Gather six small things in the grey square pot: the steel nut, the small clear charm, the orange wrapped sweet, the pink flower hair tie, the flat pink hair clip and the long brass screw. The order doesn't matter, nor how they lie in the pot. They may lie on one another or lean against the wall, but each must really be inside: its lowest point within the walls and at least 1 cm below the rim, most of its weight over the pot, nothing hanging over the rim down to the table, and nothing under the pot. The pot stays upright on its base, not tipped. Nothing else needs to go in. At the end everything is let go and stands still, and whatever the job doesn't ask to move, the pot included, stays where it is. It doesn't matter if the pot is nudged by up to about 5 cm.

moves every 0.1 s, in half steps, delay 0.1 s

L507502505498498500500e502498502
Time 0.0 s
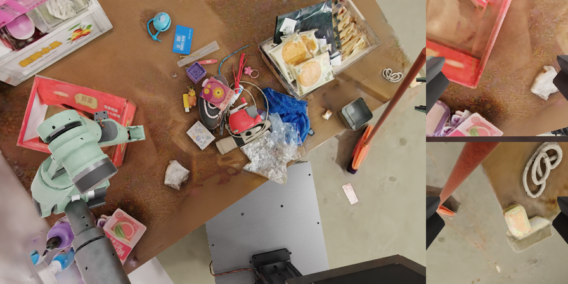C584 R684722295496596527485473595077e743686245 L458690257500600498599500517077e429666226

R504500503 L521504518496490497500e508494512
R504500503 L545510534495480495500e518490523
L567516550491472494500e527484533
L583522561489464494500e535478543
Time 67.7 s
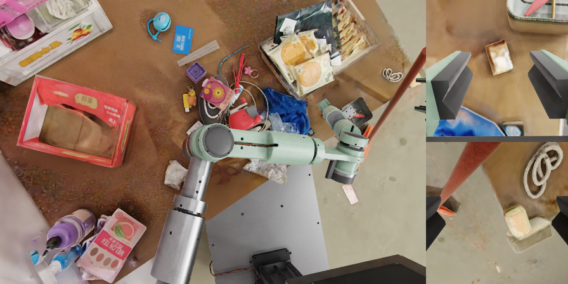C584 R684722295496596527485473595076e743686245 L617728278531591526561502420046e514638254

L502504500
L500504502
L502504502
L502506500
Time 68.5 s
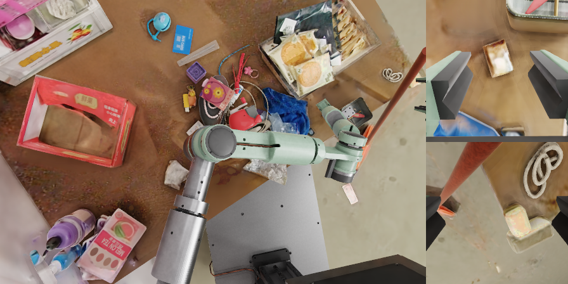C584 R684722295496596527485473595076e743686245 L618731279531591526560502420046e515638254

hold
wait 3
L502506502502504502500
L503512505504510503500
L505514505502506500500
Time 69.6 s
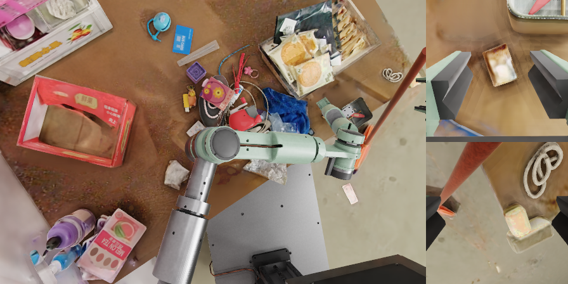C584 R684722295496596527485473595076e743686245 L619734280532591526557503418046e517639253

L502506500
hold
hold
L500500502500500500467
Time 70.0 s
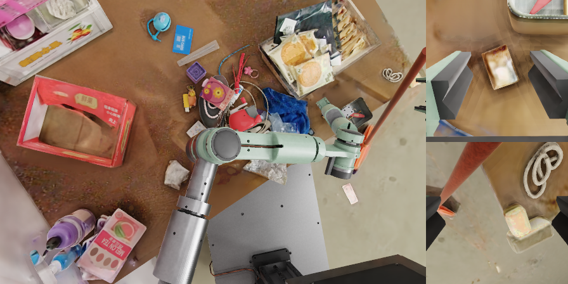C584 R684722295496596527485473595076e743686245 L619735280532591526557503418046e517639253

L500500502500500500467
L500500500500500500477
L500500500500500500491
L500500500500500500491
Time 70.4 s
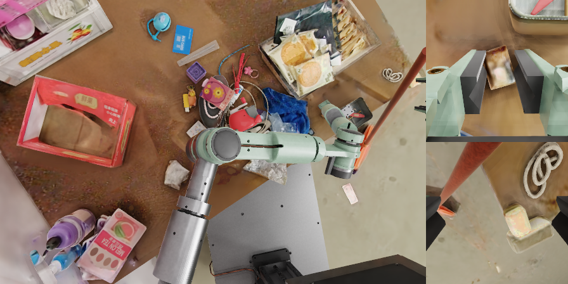C584 R684722295496596527485473595076e743686245 L619735281532591526557503418023e517639253

L500500500500500500491
L496490497
L493480495
L493476493
L491476494e493474507
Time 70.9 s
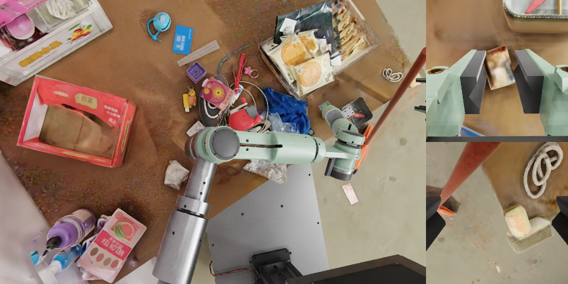C584 R684722295496596527485473595076e743686245 L618732279532591526557503418023e516637254

L493478495e493474507
L492476497
L491476494
L491476494
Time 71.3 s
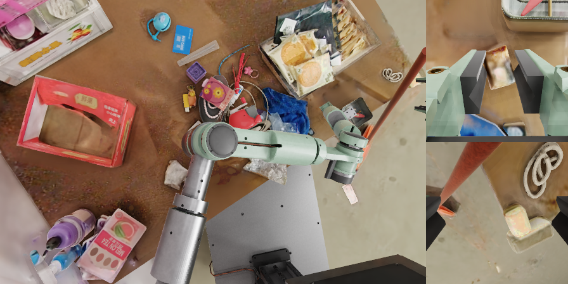C584 R684722295496596527485473595076e743686245 L617727278532591526557503418023e514633255

L491476494
L490476496
L492476497
L493478495
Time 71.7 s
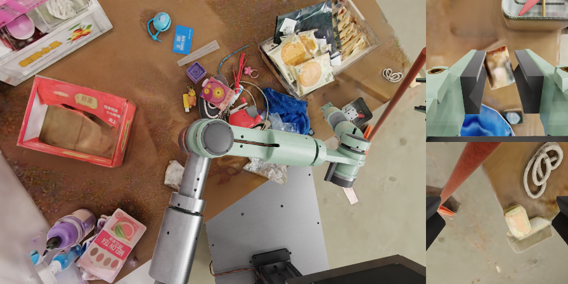C584 R684722295496596527485473595076e743686245 L615722277532591526557503418023e512630256

L491478494
L491476494
L494486497
L498496500
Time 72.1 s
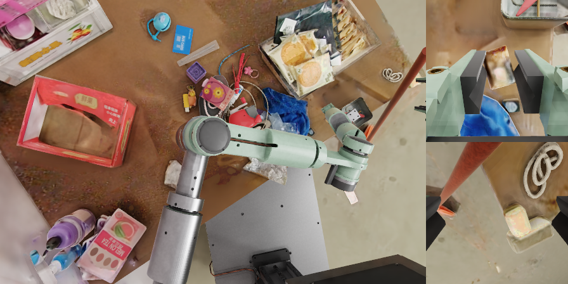C584 R684722295496596527485473595076e743686245 L614718275532591526557503418023e511628257

hold
hold
L525494506505504493490e502506498
L573478514512514480490e505516497
L579472513512514478490e505516497
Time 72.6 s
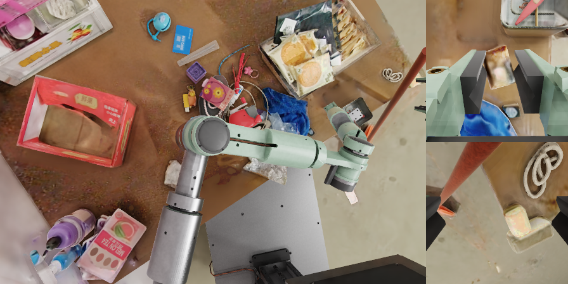C584 R684722295496596527485473595076e743686245 L620716277539588528553503415023e511628257

L539486507506506489490e502508498
L506498499
hold
hold
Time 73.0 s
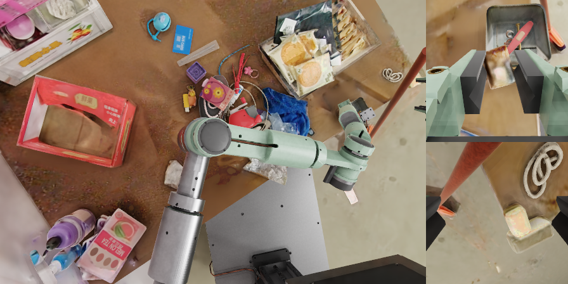C584 R684722295496596527485473595076e743686245 L625714278544585529551503414023e512631256

hold
L527512507501502492490e505524495
L574534517506506479490e515566484
L577542511506508479490e518572481
L536524500502504490490e508538489
L509506497
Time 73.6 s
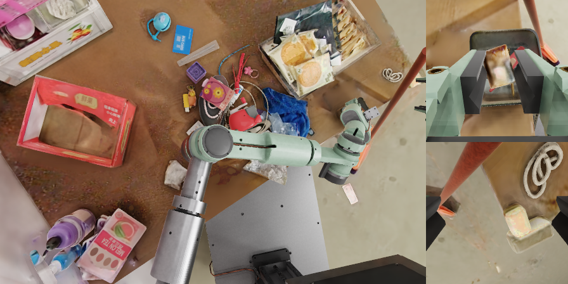C584 R684722295496596527485473595076e743686245 L637720280555578530548499412023e514640254

hold
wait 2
L504508503
L510516504502502498490
L511518504
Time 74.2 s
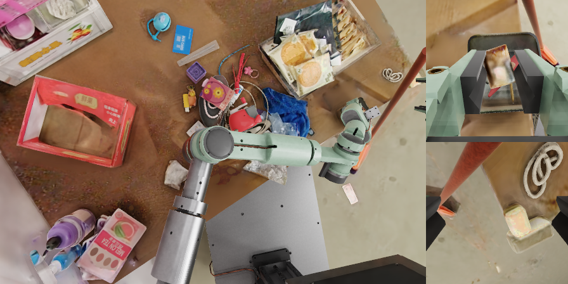C584 R684722295496596527485473595076e743686245 L638721281556577530548500412023e515642253

L510520504
L511520504
L511522504
L512520502
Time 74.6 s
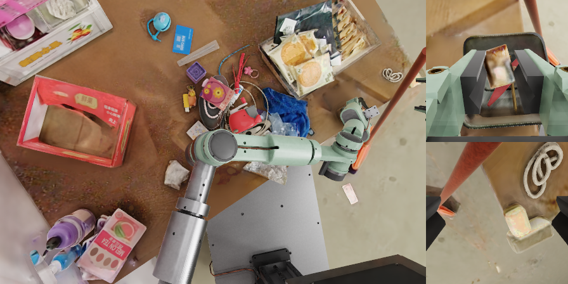C584 R684722295496596527485473595076e743686245 L641725282556577531548500412023e517644252

L512518502e519496495
L506512501e513492498
L504508501
L506508503
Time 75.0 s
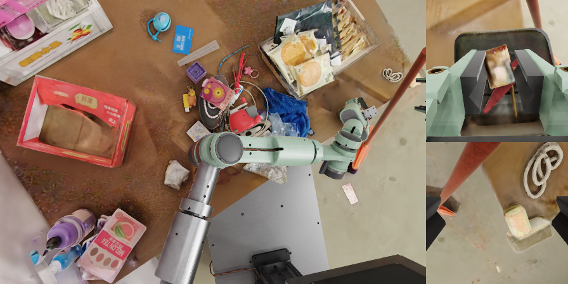C584 R684722295496596527485473595076e743686245 L642729282556577530548500412023e519644251

L504506501500500500514
L500502498500500500508
L500500498500500500506
hold
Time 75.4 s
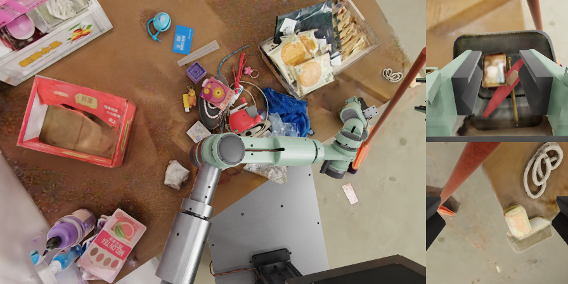C584 R684722295496596527485473595076e743686245 L643729283556577530548500412030e520645250

hold
hold
L496490497
L490478496
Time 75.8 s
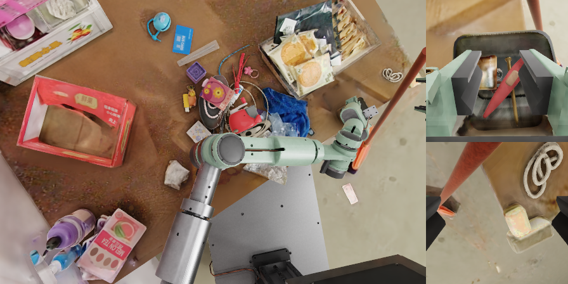C584 R684722295496596527485473595076e743686245 L643729281556577530547500412030e520644251

L490474496
L490474498
L490474496500500500516
L489474496500500500516
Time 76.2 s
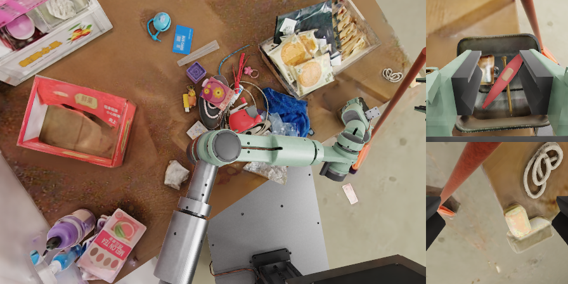C584 R684722295496596527485473595076e743686245 L641723281556577530547500412034e518641252

L494486497500500502512e497480506
Le504486503
hold
hold
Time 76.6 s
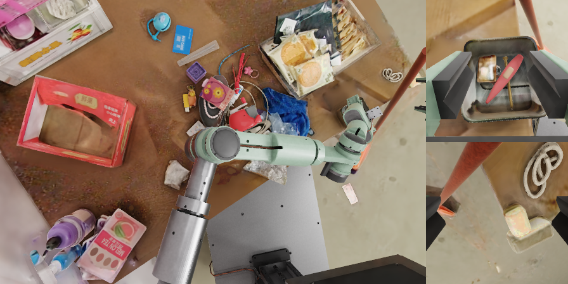C584 R684722295496596527485473595076e743686245 L640721281555578530547500412045e516639253

hold
L487500502e491502503
L458496509495498505500e470502509
L417492512489496514500e449500514
L384488504484498520500e426500518
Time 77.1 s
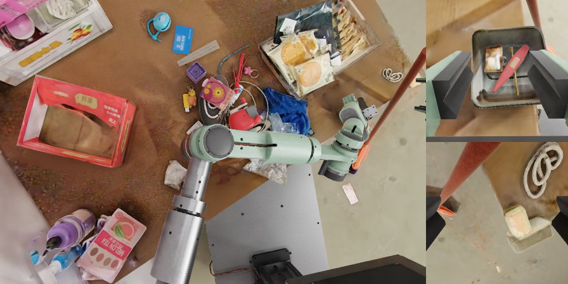C584 R684722295496596527485473595076e743686245 L631720282551581528548500412045e509639255

L358478488480504521500e406498518
L345468469476514522500e394498514
L340458452474522520500e391498508
L342446439475526516500e390498502
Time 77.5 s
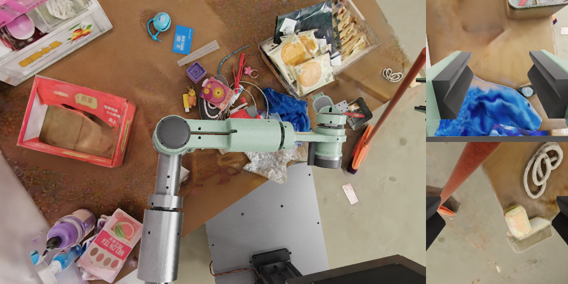C584 R684722295496596527485473595076e743686245 L598713275539592508539492408045e490638258

L353444432480530513500e399498495
L375446438485530508500e414498491
L401454449487526504500e435498491
L441472468493516503500e463498494
